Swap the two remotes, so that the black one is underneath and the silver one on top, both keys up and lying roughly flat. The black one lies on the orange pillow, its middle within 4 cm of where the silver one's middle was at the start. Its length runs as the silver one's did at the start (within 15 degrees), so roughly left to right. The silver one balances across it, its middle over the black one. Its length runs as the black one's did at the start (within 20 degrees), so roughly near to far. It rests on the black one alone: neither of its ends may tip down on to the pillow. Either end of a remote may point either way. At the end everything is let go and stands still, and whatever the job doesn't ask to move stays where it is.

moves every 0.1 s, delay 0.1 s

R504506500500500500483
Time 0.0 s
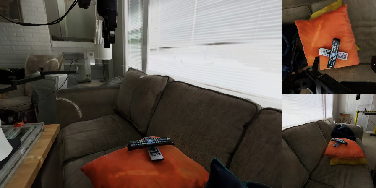C516 R468496398504598483463517591088e368411342

R507511500500500500483
R515523500500500500484
R522533500500501500494
R522531498
R524534498500502500500
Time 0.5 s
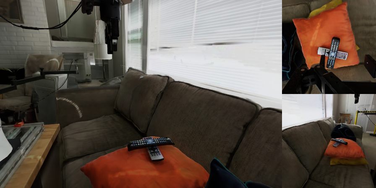C516 R471502399504599483463517591070e372411343

R526535498
R528538498501503499500
R523530498501503499500
R523532498501504499500
R525533498501504499500
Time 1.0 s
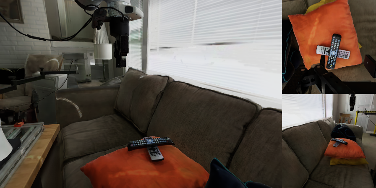C516 R480515399503599485464515592070e383410347

R528537498501504499500
R523530498500504499500
R524532499501504500500
R526533500501504499500
R530536500502505499500
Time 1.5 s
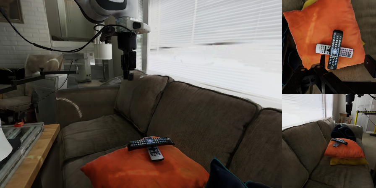C516 R487528399503599487468513594070e394410350

R525528500501504500500
R527530501501504500500
R529532502501504499500
R532536502502505499500
R527530501501504500500
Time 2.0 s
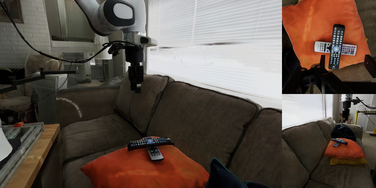C516 R494540399503599489471511595070e406413352

R528532501501504500500
R529534501501504499500
R531538502502505499500
R525531501501504500500
R524535501501504500500
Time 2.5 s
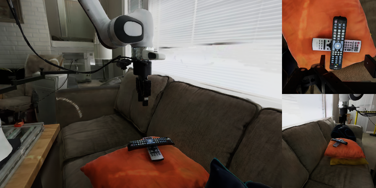C516 R502553399502600491475509597070e418418354

R524537501501504499500
R524542501501504499500
R520534501501503499500
R518537502
R517540502500503499500
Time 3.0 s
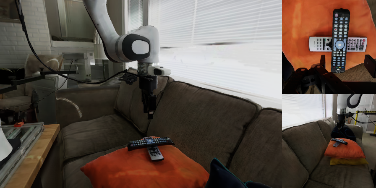C516 R507566399502600493479507597070e430425356

R516542502
R514536502
R512532502500502499500
R510527502
R509523502
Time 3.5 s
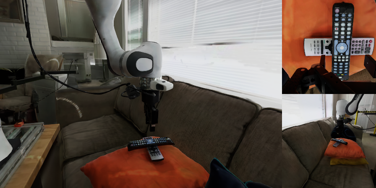C516 R510580399501600495481506598070e439432358

R508520501
R508516501
R508513501
R508512501
R507511501
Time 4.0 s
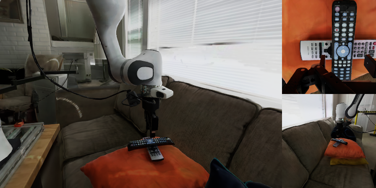C516 R510586399501600495481505598070e443437360

R507511501
R507511500
R507508500
R506505500
R506502500
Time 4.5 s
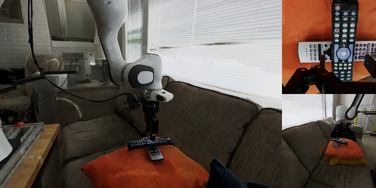C516 R510590399501600495481505598070e444439361

R506501500
R506501500
R506501500
R506501500
R506501500
R505501500
R503501500
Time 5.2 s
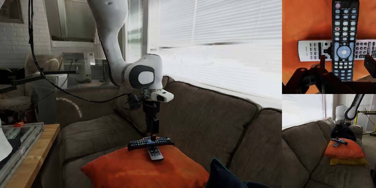C516 R511590400502600495481506598070e444439361

hold
hold
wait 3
R499507500
R499514500
R499522500501500500500
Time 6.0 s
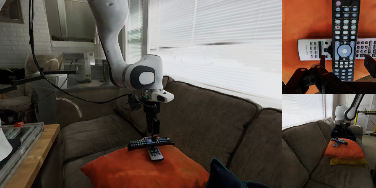C516 R512591399502600494482507598070e445440362

R500527501
R501525501
R502521501
R503514502
R503508502
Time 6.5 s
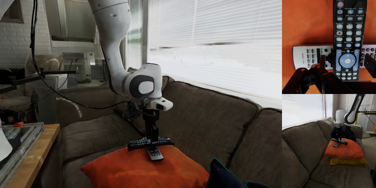C516 R511599399502600494482506598070e448445363

R502504502
R502501501
R501500501501500500460
R501500500501500500460
R501500500501500500460
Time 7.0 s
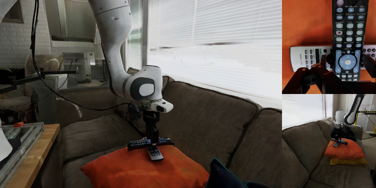C516 R512600399502600495482506598063e449447364

R501500500501500500460
R500500500501500500460
R500500500501500500460
R500500500501500500460
hold
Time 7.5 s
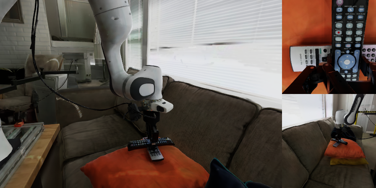C516 R512600399502600495482506598049e449447364

hold
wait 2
R499494500
R499488501
R497481499500505500490
R495474498500510500490
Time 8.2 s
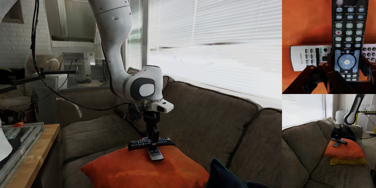C516 R512600399503600495482505598049e449446363

R490472496500517500490
R485473493500522501490
R480477490499526501490
R478481488499527501490
R478485488499528501490
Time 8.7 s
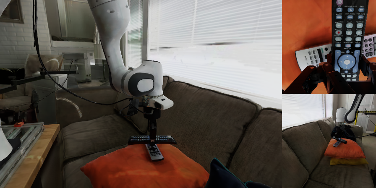C516 R512595398503600497505503600049e447443362

R479487489499528500490
R481488490499528500490
R482488491499528499490
R483488492499528499490
R483488492500528499490
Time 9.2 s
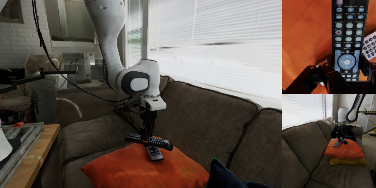C516 R508594394501600496538504592049e444440364

R483489492500529499490
R484489492500529499490
R484489492500529499490
R483489492500528499490
R483488492500528499490
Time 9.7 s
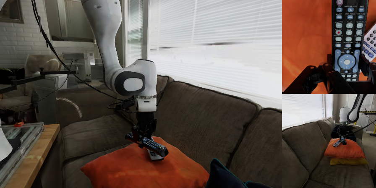C516 R505594391500600496568503573049e441438367

R482488492500528499490
R482489492500529499490
R481490492500529500490
R481493491500528500490
R481496491501528499490
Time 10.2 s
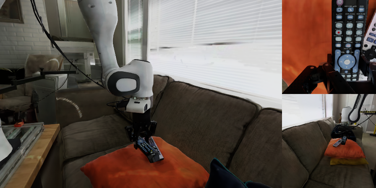C516 R501595388500600496589502546049e439437369

R484500493501523499490
R486502495500518499490
R489503496500513500490
R491504498500510500490
R494505499500507500490
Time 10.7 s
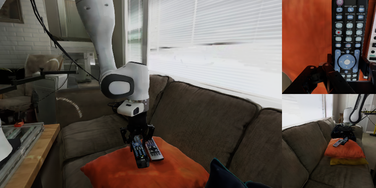C516 R497597385499600497597501524049e439437370

R495506500500505500490
R496507501500503500490
R496506502
R497503503
R498501504
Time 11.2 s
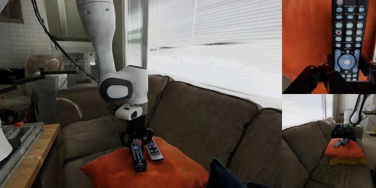C516 R496599384499600497598501521049e440439370

R499498505
R499497505
R499497505
R499497505
R499497505
R499497505
R499497505
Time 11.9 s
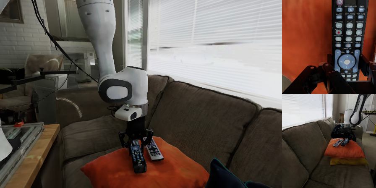C516 R496600384499600496598501520049e440439371

R499497504
R499498503
R499498501
R499498500
R499498499
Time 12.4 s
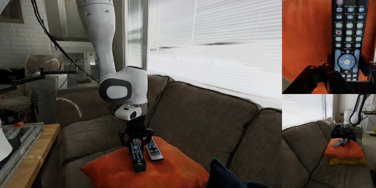C516 R496600385500600497598501519049e440439371

R499498499
R499498499
R499498499
R499498499
R499498499
R499499499
R498499499
R498499498
R498500498
R498500498
R498500498
R498503498
R497506498
R497506498
R497509498499500502490
R497512499
R498511499
R500513499
R501515500
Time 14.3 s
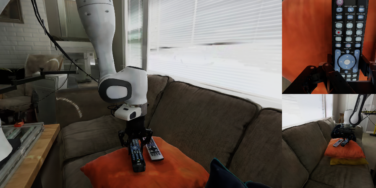C516 R495601385499600497598502519049e440439372

R502515501
R503517501
R503518502
R504517502
R504518502
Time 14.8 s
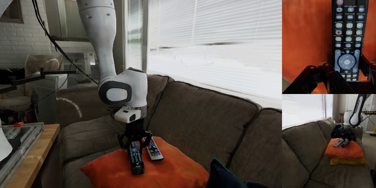C516 R494603384498600496598503519049e441441372

R505518502
R505518502
R500500500500500500490
hold
hold
hold
